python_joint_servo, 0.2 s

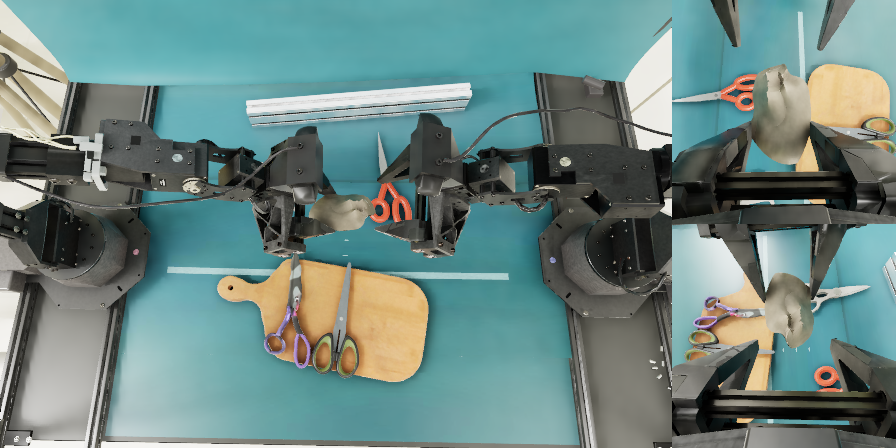R joints -4 -18 31 3 28 -2, 29 -55 252, 5 75 -66, 100 -8 -2, 67. L joints 5 -9 27 -9 27 12, 28 21 220, -1 -71 -71, -100 0 1, 52. Camera -168 2 806, 29 1 -96, 2 -100 -1
right.servo_j([-0.072, -0.311, 0.546, 0.056, 0.482, -0.029])
right.gripper.move(0.067)
left.servo_j([0.093, -0.153, 0.463, -0.161, 0.479, 0.203])
left.gripper.move(0.052)

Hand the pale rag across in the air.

right.servo_j([-0.065, -0.263, 0.535, 0.060, 0.445, -0.033])
right.gripper.move(0.068)
left.gripper.move(0.012)
